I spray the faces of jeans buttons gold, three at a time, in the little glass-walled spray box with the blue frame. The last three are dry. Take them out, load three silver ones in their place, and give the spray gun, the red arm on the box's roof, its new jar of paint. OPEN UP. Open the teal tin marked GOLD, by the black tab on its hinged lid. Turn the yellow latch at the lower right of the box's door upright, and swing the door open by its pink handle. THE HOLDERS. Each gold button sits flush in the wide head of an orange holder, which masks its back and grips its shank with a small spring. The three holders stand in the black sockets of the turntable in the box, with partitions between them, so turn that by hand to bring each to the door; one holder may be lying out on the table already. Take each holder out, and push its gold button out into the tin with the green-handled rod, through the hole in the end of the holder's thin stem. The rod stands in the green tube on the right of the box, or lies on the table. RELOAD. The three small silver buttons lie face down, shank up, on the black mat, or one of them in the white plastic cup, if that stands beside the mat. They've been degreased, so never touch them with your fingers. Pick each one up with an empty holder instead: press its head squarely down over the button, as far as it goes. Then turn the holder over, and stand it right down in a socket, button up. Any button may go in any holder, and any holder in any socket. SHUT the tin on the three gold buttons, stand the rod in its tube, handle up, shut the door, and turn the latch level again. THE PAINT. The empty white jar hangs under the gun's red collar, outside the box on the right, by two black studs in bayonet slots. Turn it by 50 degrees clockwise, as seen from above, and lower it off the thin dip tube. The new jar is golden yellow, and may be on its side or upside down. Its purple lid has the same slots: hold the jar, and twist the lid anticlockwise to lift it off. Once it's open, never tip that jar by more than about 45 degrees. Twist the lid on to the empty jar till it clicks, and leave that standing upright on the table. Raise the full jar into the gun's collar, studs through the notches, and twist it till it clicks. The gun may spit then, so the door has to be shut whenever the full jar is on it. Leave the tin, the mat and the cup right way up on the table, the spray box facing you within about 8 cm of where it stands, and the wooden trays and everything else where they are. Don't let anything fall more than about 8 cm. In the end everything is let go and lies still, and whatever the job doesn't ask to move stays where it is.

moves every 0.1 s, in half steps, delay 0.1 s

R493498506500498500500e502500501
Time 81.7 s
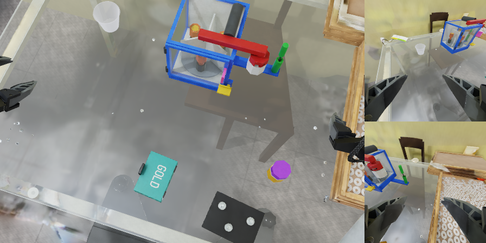C570 R587672316504557582600499496079e539668210 L410674344553558562575501434079e399662232

R475488524504492501500e506498507
R448476546509484504500e513498515
R422466563512476505500e521496523
R397458577512468507500e529492529
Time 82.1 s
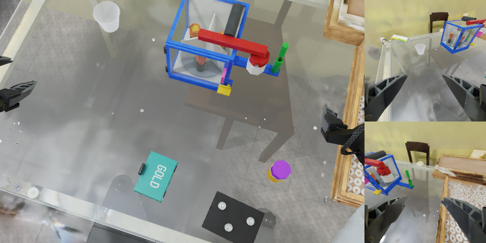C570 R579669322496553584600501504079e541668212 L410674344553558562575501434079e399662232

R373452579513462509500e533490536
R355452576513458509500e536488540
R337454564511454509500e539484543
R327460549507450510500e544480546
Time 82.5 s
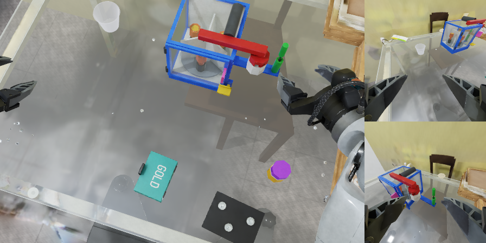C570 R552660337468544584595507532079e547666219 L410674344553558562575501434079e399662232

R324472531503450510500e546474545
R329488513496452509500e546470545
R338504492490454509500e546468545
R352522477483458507500e545464543
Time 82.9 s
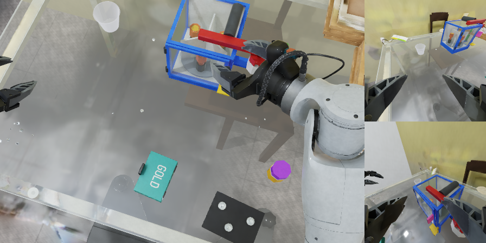C570 R516654342437539567577516562079e556661227 L410674344553558562575501434079e399662232

R373538463478462504500e544462539
R395554453475466501500e543460536
R421566447471472500500e542458532
R444574447468478497500e541458528
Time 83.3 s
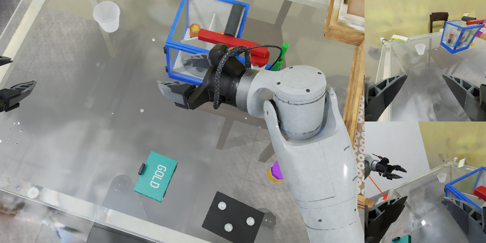C570 R490662333420543542557531576079e564653235 L410674344553558562575501434079e399662232

R467580449467486495500e538458523
R484578450467490495500e534460517
R502576454469494492500e531462514
R513568463473498491500e526466511
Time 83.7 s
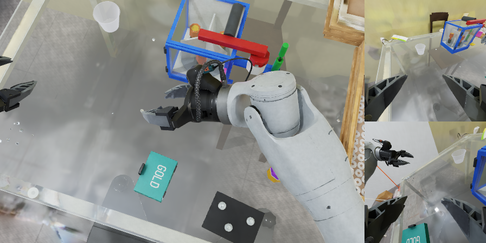C570 R483677322417552522550549572079e572646239 L410674344553558562575501434079e399662232

R518560468477500492500e521472509
R520550474481502493500e518476505
R518536482486502494500e514482504
R514522490491500496500e507488504
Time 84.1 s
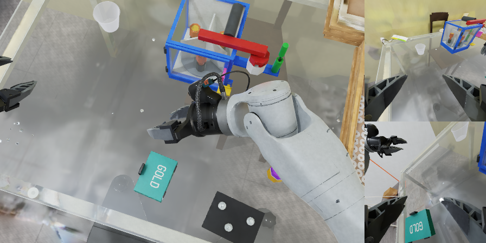C570 R486687316420558513552558563079e576641240 L410674344553558562575501434079e399662232

R508510498e502494501
R504504499
hold
hold
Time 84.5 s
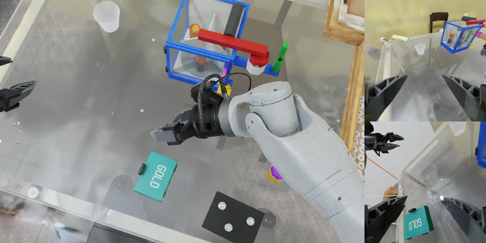C570 R487689315420559512553559561079e576639241 L410674344553558562575501434079e399662232

hold
R494504485504492486460
R487508475507484473460
R477504471510480468473
R476504474510480468491e499466540
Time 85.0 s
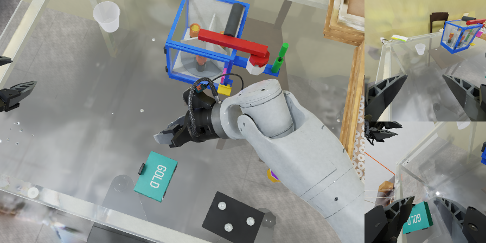C570 R487691313426567509555552565047e576638242 L410674344553558562575501434079e399662232

R475502472510480470500e498460544
R482504472509478466500
R477504471510478468500
R480504472510478468500
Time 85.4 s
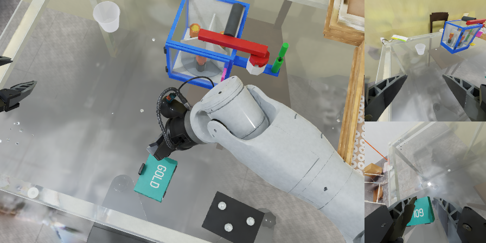C570 R482693306445583504556533576039e575630252 L410674344553558562575501434079e399662232

R482504472509478466500e476418571
R485504475511478466500
R490502488509486481500
R490502488506488484500
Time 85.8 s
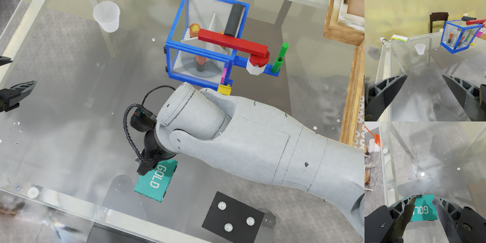C570 R479694301463593503550517585039e569617265 L410674344553558562575501434079e399662232

R489504484507488479500e462450542
R487502483507486479500e456448543
R494500493505490488500
R495500495504494491500
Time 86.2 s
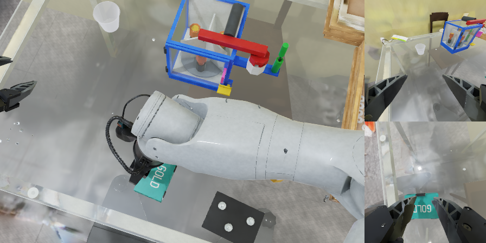C570 R477695298475597504545509589039e563609271 L410674344553558562575501434079e399662232

R493502491503494489500e471462523
R490502488503492489500e464452527
R497502497505492488500
R494502493505492488500
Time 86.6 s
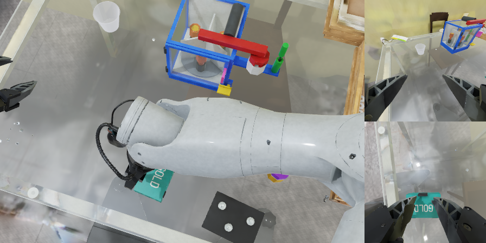C570 R476695296482598504542504591039e558603275 L410674344553558562575501434079e399662232

R493502491503492489500e462458519
R495500495503496495500e473460514
R504498505
hold
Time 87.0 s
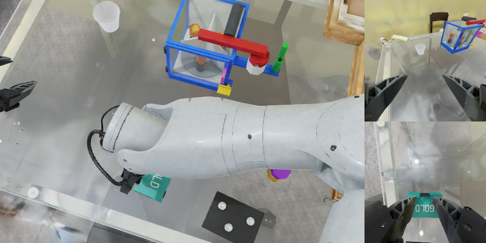C570 R475696295487599506539500592039e552598278 L410674344553558562575501434079e399662232

hold
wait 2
R498518501
R498534501
R495544497e472494510
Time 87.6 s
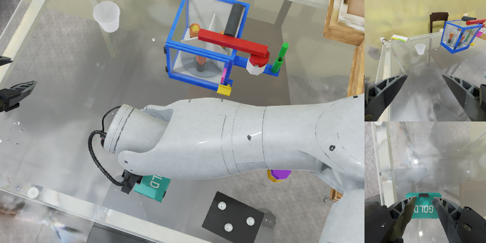C570 R475698295487599507539499592039e552598278 L410674344553558562575501434079e399662232

R493544498e464486512
R503524503499498498495
R502508501499500498495
R499500502500500500495
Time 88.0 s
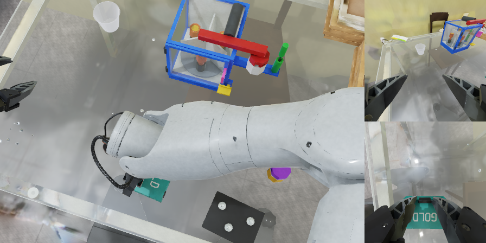C570 R475704295487599506539500592036e548598280 L410674344553558562575501434079e399662232

R498500501500500500495
R498500501500500500495
R498500501500500500495
R498500501500500500495
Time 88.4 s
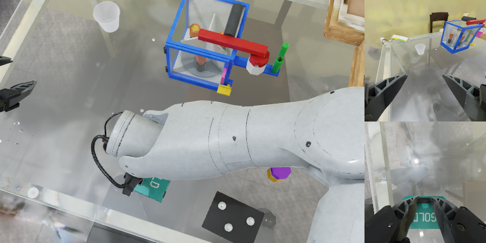C570 R475704295487599506539500592029e547598280 L410674344553558562575501434079e399662232

R500500500500500500495
R500500500500500500495
R500500500500500500495
R500500500500500500495
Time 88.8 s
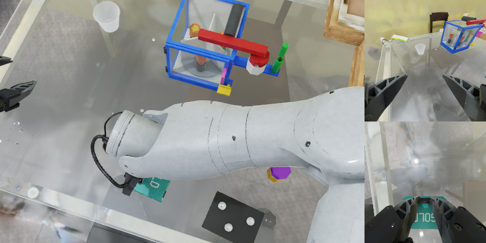C570 R475704295487599506539500592026e548598280 L410674344553558562575501434079e399662232

R500500500500500500495
R506476498505500511509
R509452495510500522500
R521444492511500526500e577454464
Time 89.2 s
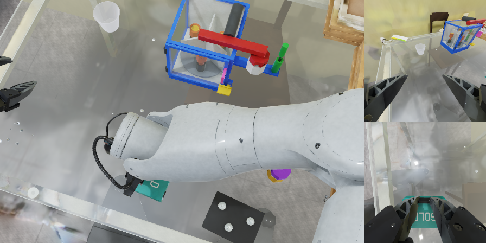C570 R475702295482598508539500592026e552596278 L410674344553558562575501434079e399662232

R528448488511500526500e581458454
R543456484511500526500
R549464482510500526500
R554476479509502524500
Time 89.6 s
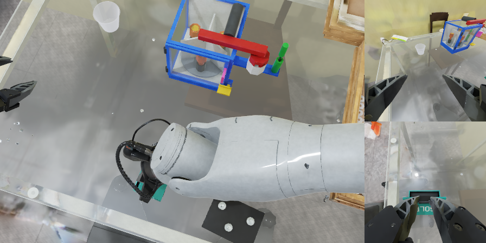C570 R480692293463591516538499593026e568590268 L410674344553558562575501434079e399662232

R556482476510502526500
R557494474510502526500
R557502474507504525500
R557514474507504525500
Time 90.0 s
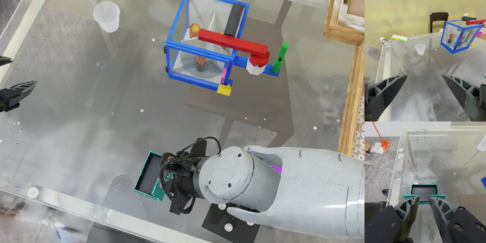C570 R490688289446581523538499593026e585590251 L410674344553558562575501434079e399662232

R555520474509502524500
R551532475507504525500
R548540478507504525500e525540435
R542552480507502525500
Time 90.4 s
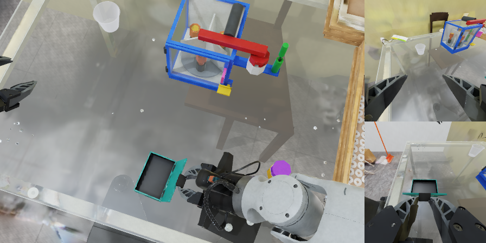C570 R500692285431567529538498593026e593595236 L410674344553558562575501434079e399662232

R532556483507502525500
R523560485506502523500
R513554488503502520500
R506544492502500516500
